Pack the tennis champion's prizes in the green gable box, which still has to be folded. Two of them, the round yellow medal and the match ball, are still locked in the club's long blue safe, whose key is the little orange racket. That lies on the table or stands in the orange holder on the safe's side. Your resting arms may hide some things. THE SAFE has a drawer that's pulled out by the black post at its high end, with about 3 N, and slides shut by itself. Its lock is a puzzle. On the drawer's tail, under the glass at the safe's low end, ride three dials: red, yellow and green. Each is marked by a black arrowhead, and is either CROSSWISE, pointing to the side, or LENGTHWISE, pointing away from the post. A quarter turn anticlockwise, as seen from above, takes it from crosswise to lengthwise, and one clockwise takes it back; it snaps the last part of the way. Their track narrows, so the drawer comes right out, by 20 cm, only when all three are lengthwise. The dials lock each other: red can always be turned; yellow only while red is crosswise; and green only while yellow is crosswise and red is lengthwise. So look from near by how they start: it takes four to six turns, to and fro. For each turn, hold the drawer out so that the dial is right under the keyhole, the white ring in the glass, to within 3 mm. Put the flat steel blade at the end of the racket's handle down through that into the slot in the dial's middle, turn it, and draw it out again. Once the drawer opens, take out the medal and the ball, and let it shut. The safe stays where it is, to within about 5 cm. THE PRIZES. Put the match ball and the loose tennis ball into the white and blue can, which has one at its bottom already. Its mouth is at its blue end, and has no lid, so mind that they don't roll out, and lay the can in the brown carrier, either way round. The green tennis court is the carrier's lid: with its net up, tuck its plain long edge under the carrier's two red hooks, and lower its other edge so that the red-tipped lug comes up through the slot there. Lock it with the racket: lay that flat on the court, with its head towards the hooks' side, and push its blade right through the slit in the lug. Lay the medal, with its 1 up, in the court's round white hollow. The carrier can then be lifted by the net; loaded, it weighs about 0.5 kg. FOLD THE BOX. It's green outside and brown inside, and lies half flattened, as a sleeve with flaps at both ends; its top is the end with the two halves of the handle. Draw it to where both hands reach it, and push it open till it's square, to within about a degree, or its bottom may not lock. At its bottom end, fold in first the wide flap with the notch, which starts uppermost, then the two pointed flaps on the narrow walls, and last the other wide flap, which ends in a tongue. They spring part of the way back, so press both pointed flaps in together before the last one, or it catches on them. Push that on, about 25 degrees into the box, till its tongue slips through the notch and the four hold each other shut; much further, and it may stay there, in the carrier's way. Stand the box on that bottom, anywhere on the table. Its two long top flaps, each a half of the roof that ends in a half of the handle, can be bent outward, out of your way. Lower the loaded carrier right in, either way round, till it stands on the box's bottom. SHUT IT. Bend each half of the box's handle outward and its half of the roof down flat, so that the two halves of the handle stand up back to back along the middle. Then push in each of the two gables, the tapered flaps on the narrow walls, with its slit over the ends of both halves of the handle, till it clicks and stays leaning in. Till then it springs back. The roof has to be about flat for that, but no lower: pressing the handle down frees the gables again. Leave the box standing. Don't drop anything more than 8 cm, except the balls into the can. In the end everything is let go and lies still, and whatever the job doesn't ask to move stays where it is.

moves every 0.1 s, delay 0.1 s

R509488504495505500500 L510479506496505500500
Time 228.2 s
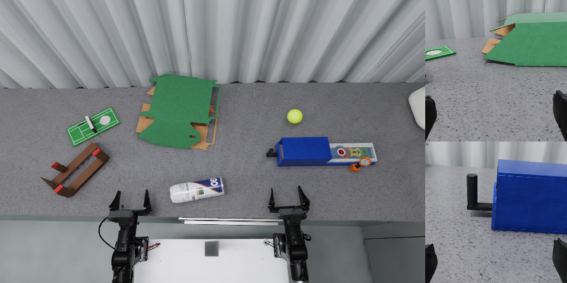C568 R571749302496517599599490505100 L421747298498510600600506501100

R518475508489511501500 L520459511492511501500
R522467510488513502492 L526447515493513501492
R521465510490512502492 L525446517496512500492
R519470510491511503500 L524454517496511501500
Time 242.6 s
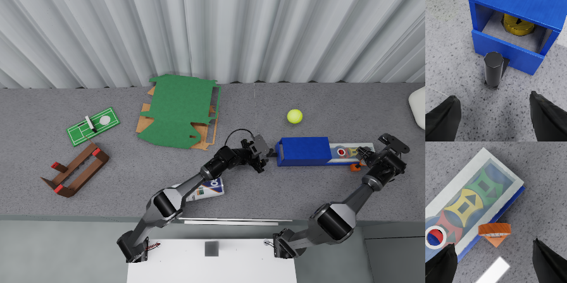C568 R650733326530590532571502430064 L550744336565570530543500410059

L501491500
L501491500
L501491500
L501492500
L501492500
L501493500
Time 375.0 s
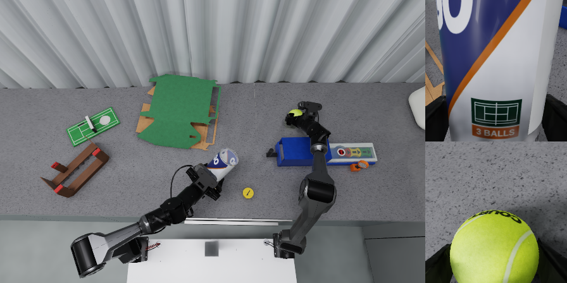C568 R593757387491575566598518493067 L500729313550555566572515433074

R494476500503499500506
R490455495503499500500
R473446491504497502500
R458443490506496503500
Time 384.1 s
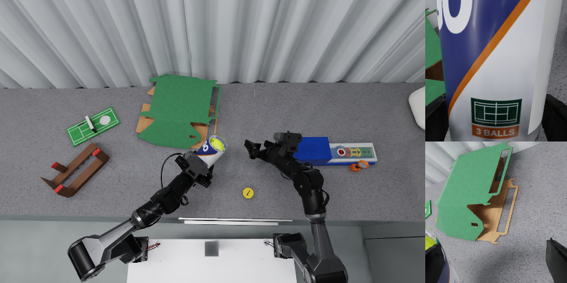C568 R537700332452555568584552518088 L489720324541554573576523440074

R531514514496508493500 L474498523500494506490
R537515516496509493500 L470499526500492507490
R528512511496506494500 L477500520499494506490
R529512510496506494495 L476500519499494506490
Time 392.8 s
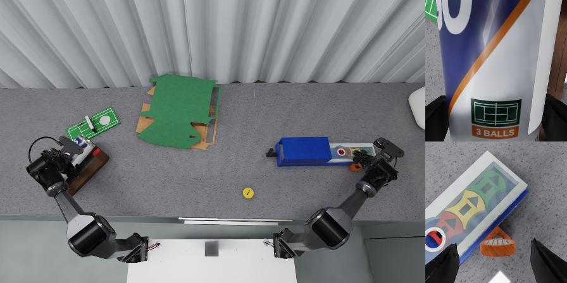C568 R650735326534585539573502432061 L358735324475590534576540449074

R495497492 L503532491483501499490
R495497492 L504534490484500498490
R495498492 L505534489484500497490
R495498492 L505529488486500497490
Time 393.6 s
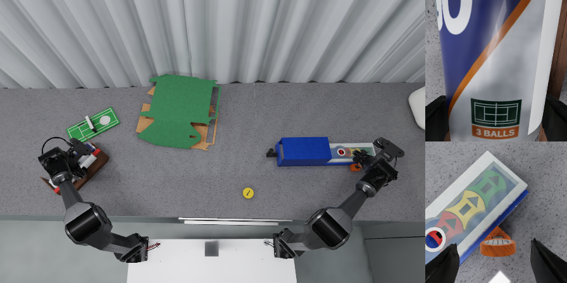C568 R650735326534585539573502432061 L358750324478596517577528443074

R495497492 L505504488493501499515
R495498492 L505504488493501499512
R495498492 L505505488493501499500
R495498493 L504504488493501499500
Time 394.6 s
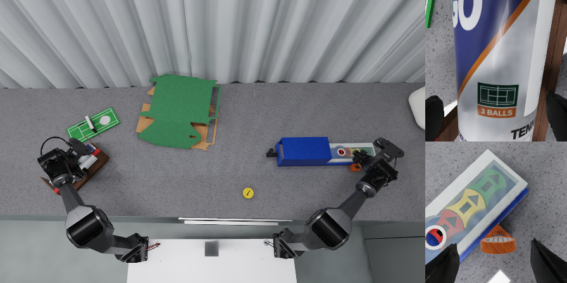C568 R649735325534586539573502432061 L359744323475594522576533444087

R499500496 L509469497506491502496
R499501497 L504481508506486498500
R499501497 L501492516506482495493
R499501497 L500497520507481494495
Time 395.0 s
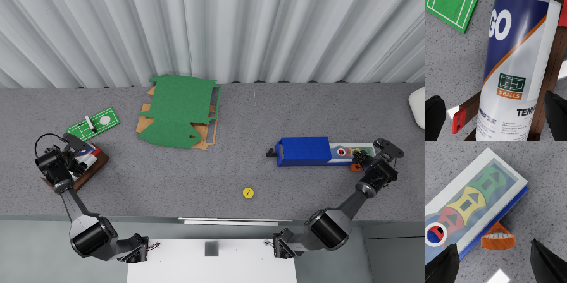C568 R648735325534586539573502432061 L362731326469590532580542458083

R500500498 L500500523507481493493
R500500498 L499500525508481494495
L499500527509481493494
L499502527509481493495
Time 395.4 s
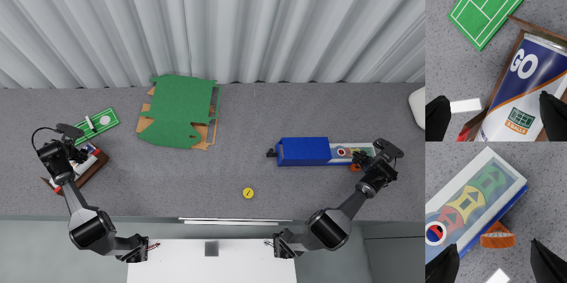C568 R648735324534586538573502432061 L362729335469588536590540482075

L499504527508481492493
L500506528507482492495
L500509528506481491493
L501511528505481491495
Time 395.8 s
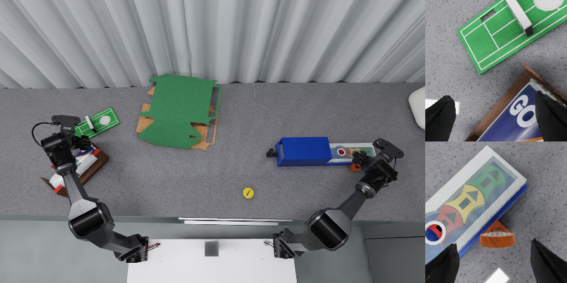C568 R648735324534586538573501432061 L362730346469586540595531507066

L501514527504481490494
L502515526504481489495
L503517525503482489493
L505516522503485490495
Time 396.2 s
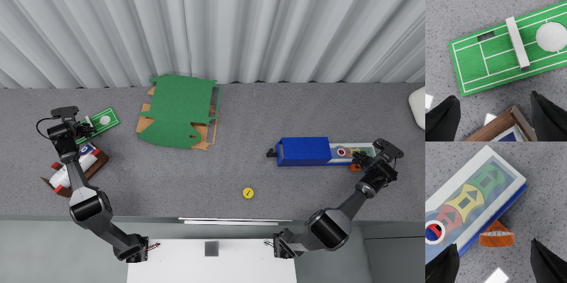C568 R648735324534586538573501432061 L363735358471586541594517530058

L506514517502487492500
L504507507500492496500
L504504506500494497495
L503502505500495498495
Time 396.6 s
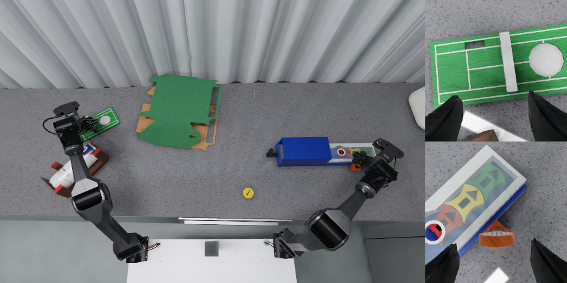C568 R648735324534586538573501432061 L364740365474587541590507543054

L504502505500495498500
L504502504500495498500
L504501503500496498500
L503500502500497499500
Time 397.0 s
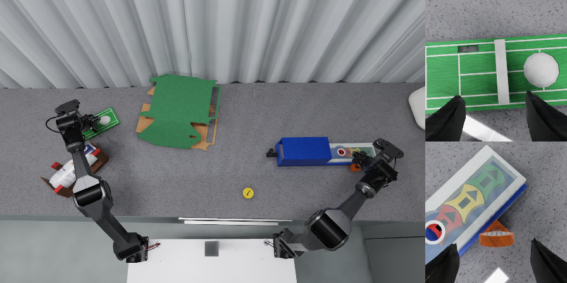C568 R648735324534586538573501432061 L365743368475588541587503548051

L503499502500497499500
L503499502500497499500
L503497501
L502496498
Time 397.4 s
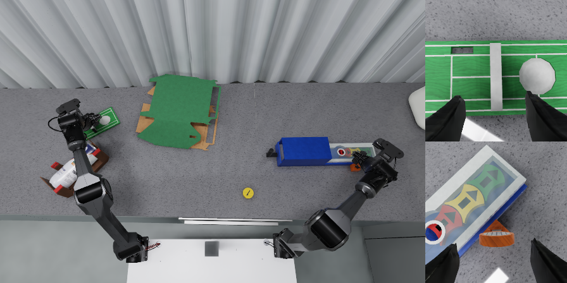C568 R648735324534586538573501432061 L365745370476588541585499552051

L502494496
L501493495
L501493495
L502493495
L502494495
L501494495
L501494494
L501494494
L501494494
L501494494
L501494494
L501494495
L501495495
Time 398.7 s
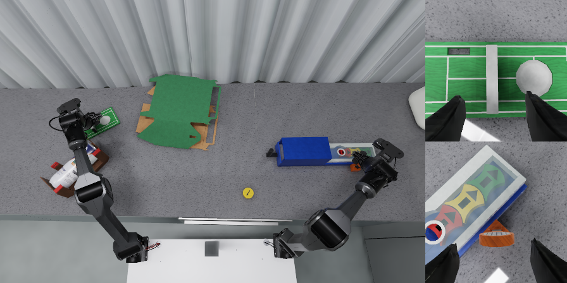C568 R648735324534586538573501432061 L366745371476588542585499552051

L500497495
L499497495
L499498495
L499498496
L499498496
L499498495
L499498496
L499498496
L499498496
L499498496
L499498496
L494509501498499501493
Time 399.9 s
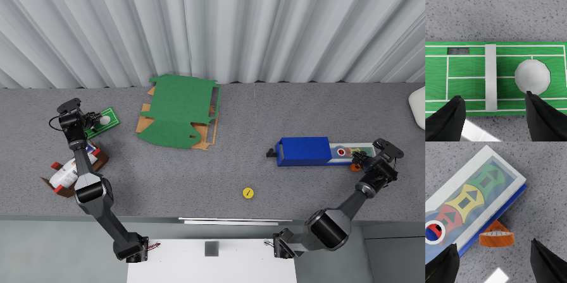C568 R648735324534586538573501432061 L366744371476588541585499552051

L490520507497499502493
L488527513498499501493
L487533517
L488528516
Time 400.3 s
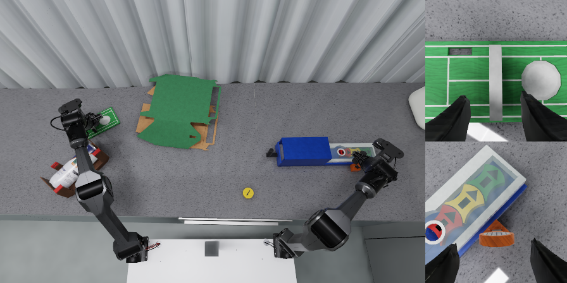C568 R648735324534586538573501432061 L364750372475589539585501553042

L489521514
L492510509
L494503506
L495498503502500501460
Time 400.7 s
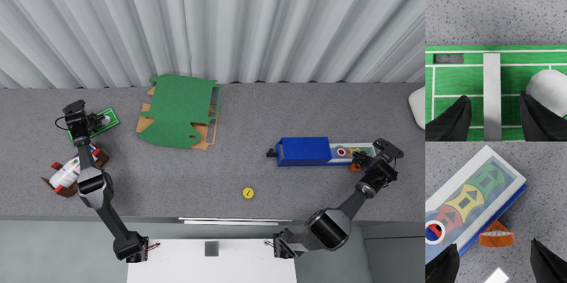C568 R648735324534586538573501432061 L363757376476589538585501552041

L495497503502500501460
L496498502502500501475
L496498502502500501489
L496498502502500501489
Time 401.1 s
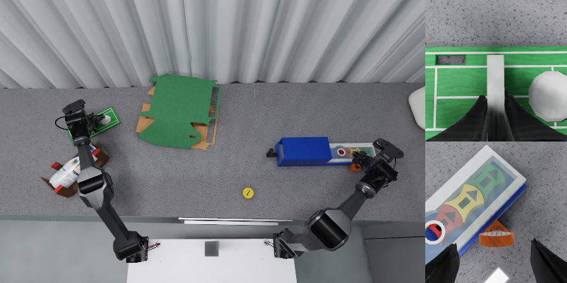C568 R648735324534586538573501432061 L363757376475589538585501552012

L496498502502500501489
L495478502504500502490
L495457502506500503490
L485443495508496505490
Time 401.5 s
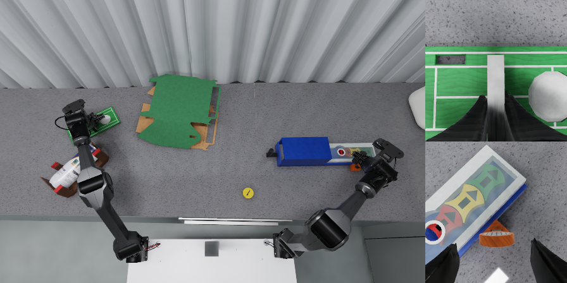C568 R648735324534586538573501432061 L362755377475589539585501552012

L476437487509493507490
L466440476510489509490
L459442468510486510490
L464447458510486510490
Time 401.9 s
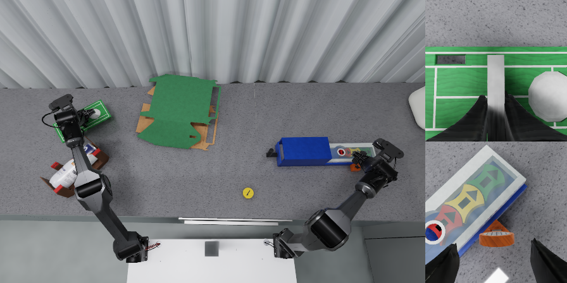C568 R648735324534586538573501432061 L357739373467584543581502558012

L471451453511486510490
L481460455510489509490
L487466459509491509490
L490472464507493508490
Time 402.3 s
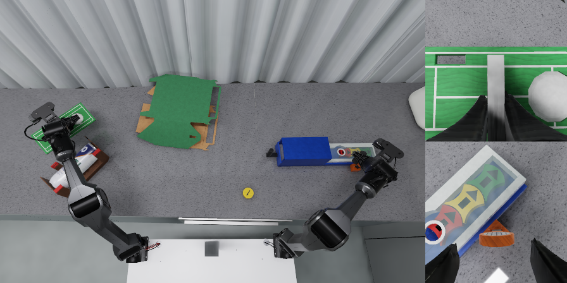C568 R648735324534586538573501432061 L350726357454577544572503570012

L494480465506495507490
L497486463506496507490
L499490465505496507490
L501495467505497506490
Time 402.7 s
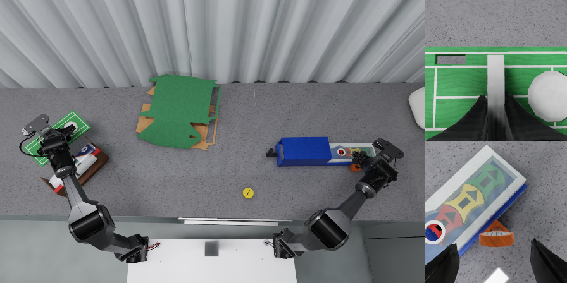C568 R648735324534586538573501432061 L352720343448573544567503574012

L502499470505497505490
L502502475504498504490
L500503481504499504490
L498503489503499503490
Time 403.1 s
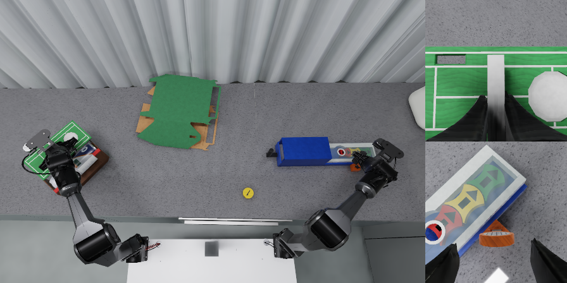C568 R648735324534586538573501432061 L356720331445570545564501576012

L496506496502500503490
L494509500
L493511502
L493511503
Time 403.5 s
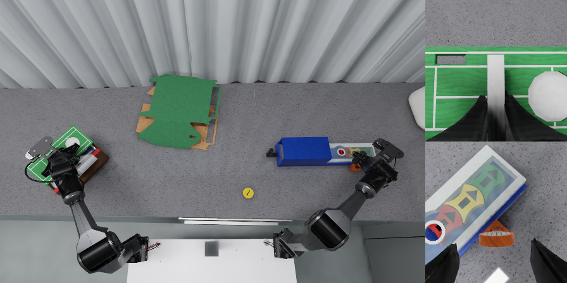C568 R648735324534586538573501432061 L358722327444569546564500577012

L493510504501500502490
L493509504
L493509504
L493508504
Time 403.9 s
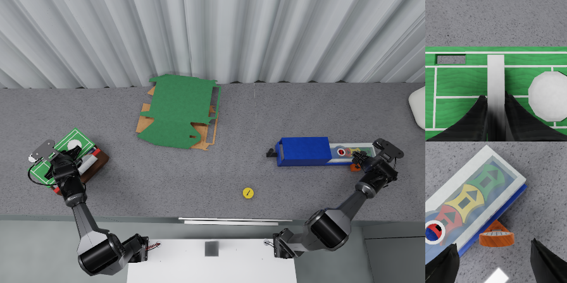C568 R648735324534586538573501432061 L358725326445569546564500577012

L492506505
L492503506
L491502507
L491502507
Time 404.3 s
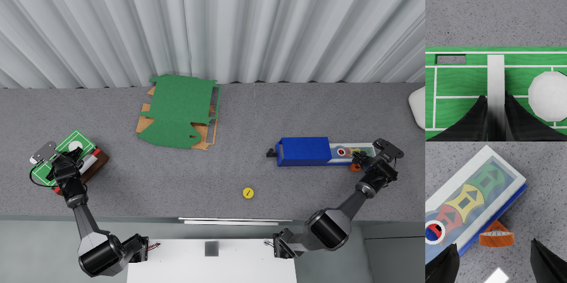C568 R648735324534586538573501432061 L359726325444569546563499577012

L491502507
L491502507
L491502507
L493503506
L495504505
L497503503
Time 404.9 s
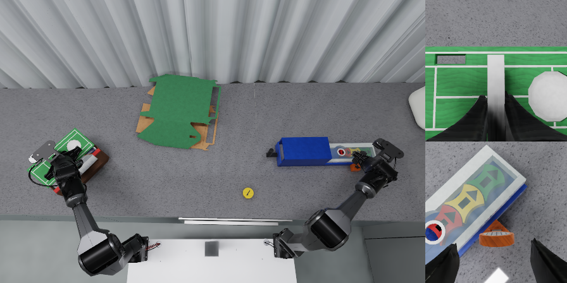C568 R648735324534586538573501432061 L357726326443568547564500577012

L498501502
L499501502
L499501502
L499502502
L499501502
L499501502
L499502502
L499502502
L499501502
L499501502
L501506500499500499490
L503509498498499498490
L504512497498499497490
L504512496498499497490
